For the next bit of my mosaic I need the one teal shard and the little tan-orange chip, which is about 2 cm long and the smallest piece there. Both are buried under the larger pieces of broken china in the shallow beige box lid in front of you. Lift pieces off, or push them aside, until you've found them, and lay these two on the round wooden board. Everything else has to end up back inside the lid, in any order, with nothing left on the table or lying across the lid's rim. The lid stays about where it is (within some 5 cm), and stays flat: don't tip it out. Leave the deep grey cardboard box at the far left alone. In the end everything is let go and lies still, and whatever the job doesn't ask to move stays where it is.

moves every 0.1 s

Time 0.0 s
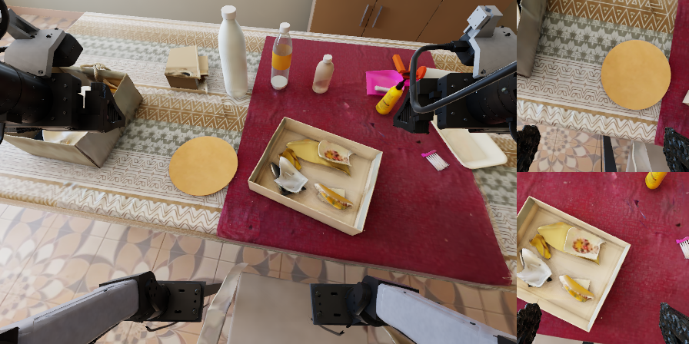C563 R568568308501589546600499498094 L429568310502590544600498499094

R490511502498494498500
R480523503496487496500
R479523504496486495500
R479522505496485494500
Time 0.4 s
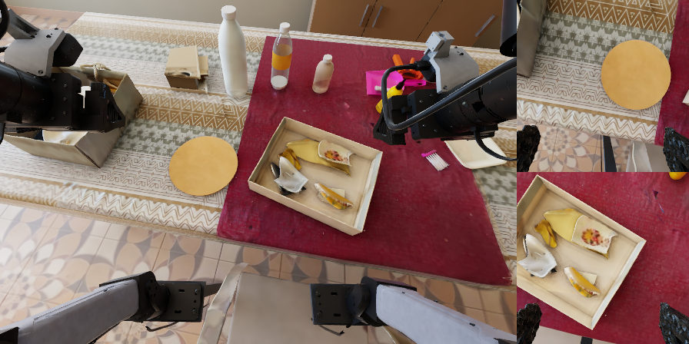C563 R562576308497592539600499509094 L429568310502590544600498499094

R481521507496485494500
R481524507495486494500
R479529506494485494500
R477532506493483494500
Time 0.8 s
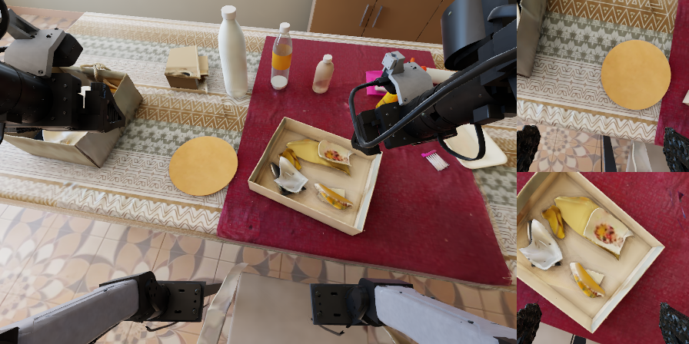C563 R555584309495594533597496524094 L429568310502590544600498499094

R480526505495485494500
R479526506494484494500
R478528506494484494500
R480526504494485494500
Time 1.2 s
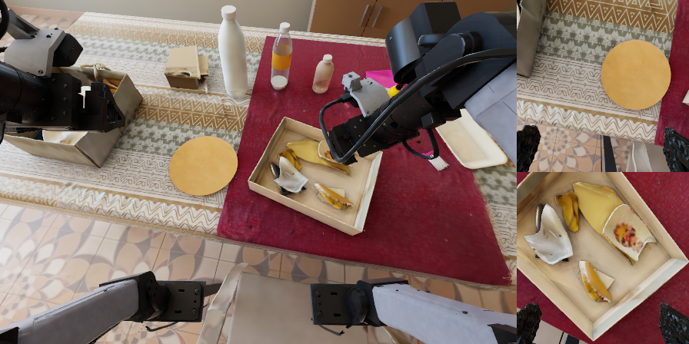C563 R547592311494597525592495540094 L429568310502590544600498499094

R479530503493484494500
R478530503493483494500
R481526503494485495500
R479529502493484494500
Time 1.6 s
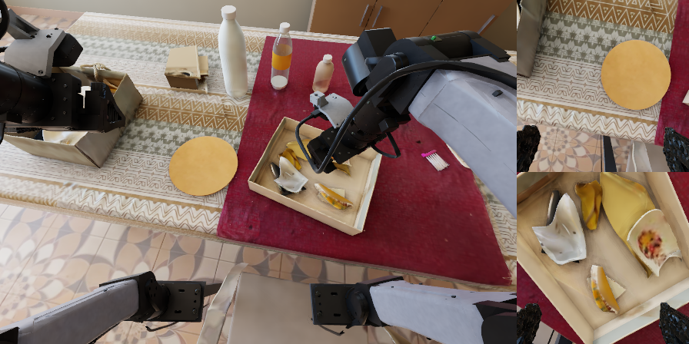C563 R540601312495598517584495554094 L429568310502590544600498499094

R478530502493483494500
R480527501494485495500
R478529502493484495500
R479527503494484495500
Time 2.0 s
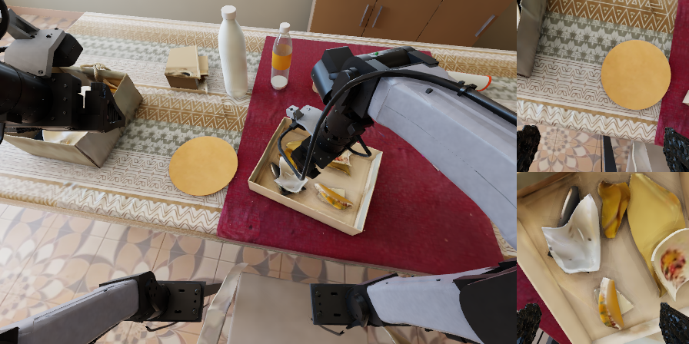C563 R532610313496599510575496566094 L429568310502590544600498499094

R479524504494484495500
R482521503495486495500
R486516503496488496500
R488511503497489496500
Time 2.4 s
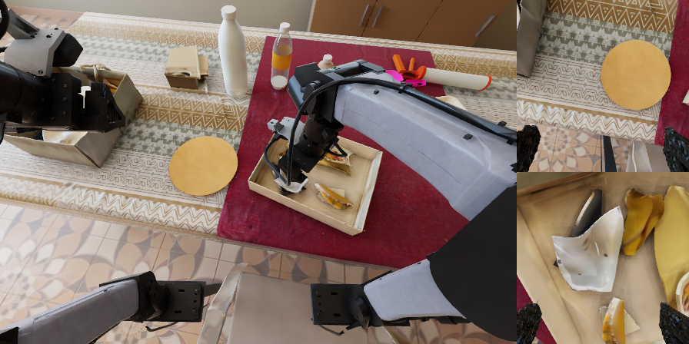C563 R527618313498600504566498575094 L429568310502590544600498499094

R489508503497491497500
R491506504498492497500
R492504504498493498500
R493503503498493498500
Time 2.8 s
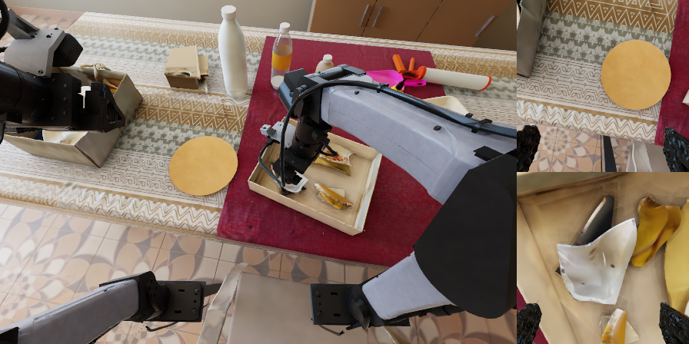C563 R524621314500600501562499579094 L429568310502590544600498499094

R493503502498494498500
R496500499498496498500
R499498497498498498500
R500497497
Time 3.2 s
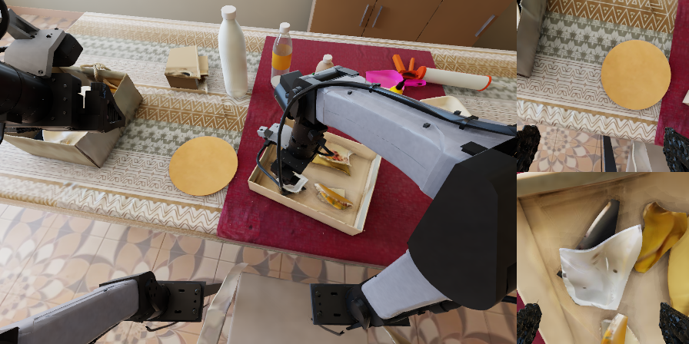C563 R523622314500600500560500580094 L429568310502590544600498499094

R501497498
R501497498
R501497498
R500497498
R500497498
R501497497
R501497497498498498500
R501498497498498498500
R501498497498498498500
R501498497498498498500
R501498497498498498500
R501498497498498498500
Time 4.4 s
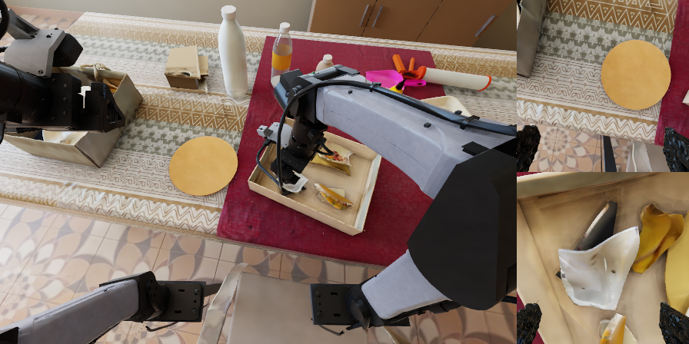C563 R523621314500600501560499580094 L429568310502590544600498499094

R501498496498499498500
R501500495498499498500
R501501495
R502501496
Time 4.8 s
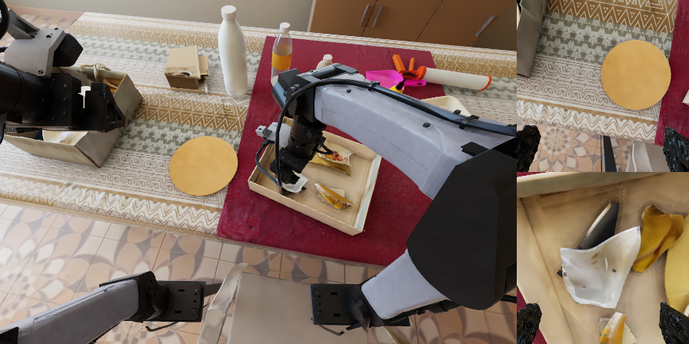C563 R523621314501600501559499581094 L429568310502590544600498499094

R502501497
R502501497
R499516497
R497529498499501500500
R497536498
R498538498
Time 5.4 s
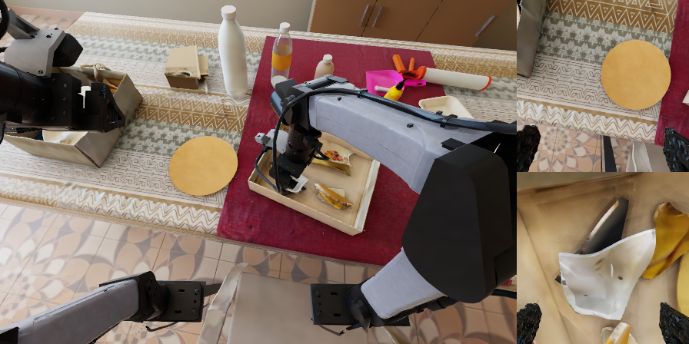C563 R523627313502600498558500582094 L429568310502590544600498499094

R499533500
R498525501
R499522501
R499521501
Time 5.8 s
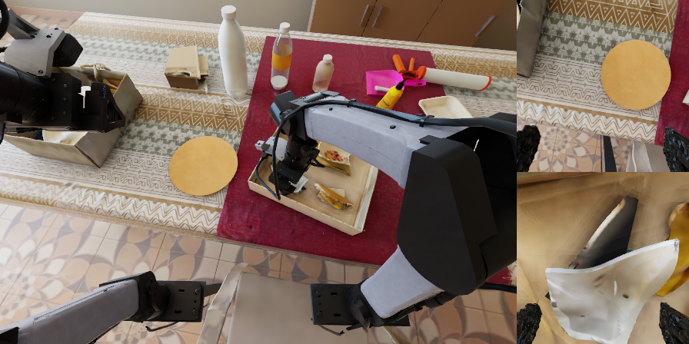C563 R523633313502600499558499582094 L429568310502590544600498499094

R500520499
R500519498500501501500
R500516498
R501508498
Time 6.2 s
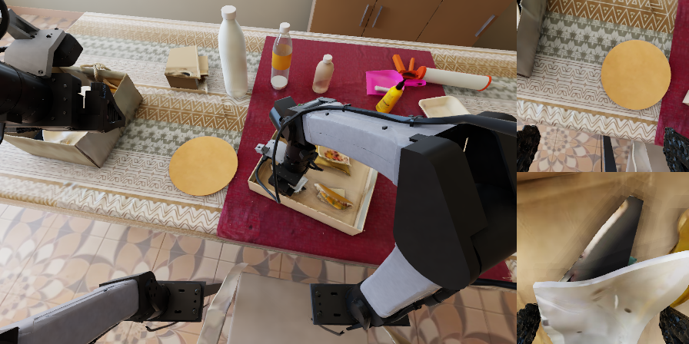C563 R523637313502600500558499582094 L429568310502590544600498499094

R501501495
R501500495
R502500495
R501500495499501500495
R501500495499501500495
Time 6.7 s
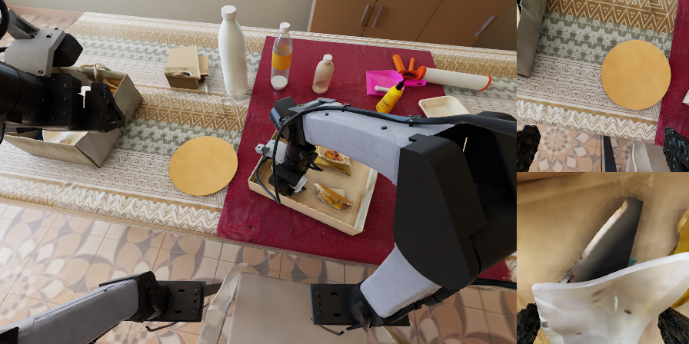C563 R523637313502600500558499582091 L429568310502590544600498499094

R502500495499501500490
R502500495499501500490
R502500495499501500490
R502500495499501500490
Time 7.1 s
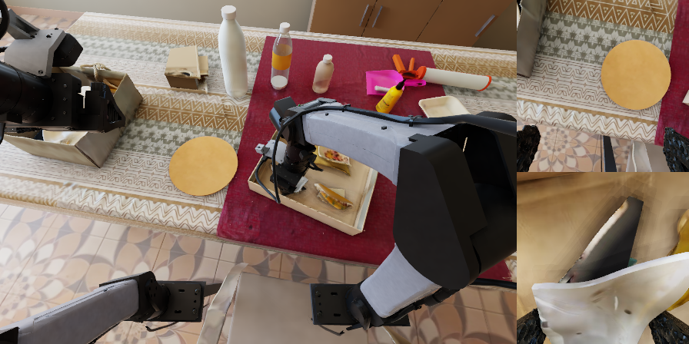C563 R523637313502600500558499582077 L429568310502590544600498499094

R502500495499501500490
R501500495499501500490
R501500495499501500495
R501500495499501500495
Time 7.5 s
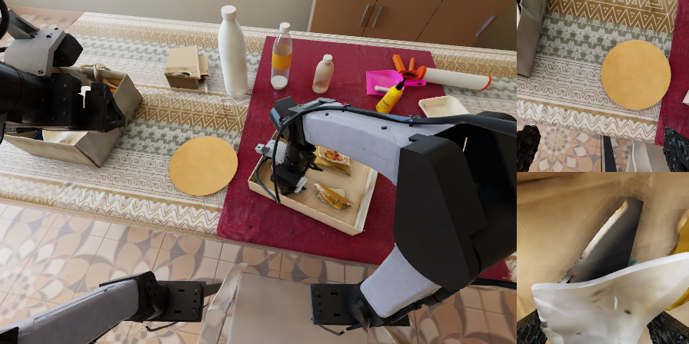C563 R523637313502600500558499582076 L429568310502590544600498499094

R501500495499501500495
R501500495499501500505
R502500495
R501500495
R501500495
R502485494
R503470493
R507455493498499500500
